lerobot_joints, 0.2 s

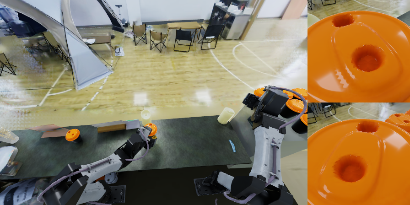R joints -33 70 79 -31 9 3, 310 -541 372, 69 -62 -37, -67 -74 0, 73. L joints -46 79 30 24 -7 -4, 289 45 130, 72 -56 -41, -61 -79 -1, 71. Camera -61 28 850, 65 -3 -76, -7 -100 -2
{"right_j1.pos": -33.2, "right_j2.pos": 70.3, "right_j3.pos": 79.2, "right_j4.pos": -30.7, "right_j5.pos": 8.9, "right_j6.pos": 3.1, "right_grip.pos": 78, "left_j1.pos": -45.8, "left_j2.pos": 78.6, "left_j3.pos": 29.9, "left_j4.pos": 24.1, "left_j5.pos": -7.1, "left_j6.pos": -3.6, "left_grip.pos": 76}

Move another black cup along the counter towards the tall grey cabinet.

{"right_j1.pos": -35.2, "right_j2.pos": 76.8, "right_j3.pos": 82.5, "right_j4.pos": -27.9, "right_j5.pos": 13.9, "right_j6.pos": 5.0, "right_grip.pos": 76, "left_j1.pos": -47.7, "left_j2.pos": 87.0, "left_j3.pos": 33.2, "left_j4.pos": 28.6, "left_j5.pos": -2.3, "left_j6.pos": -1.3, "left_grip.pos": 75}
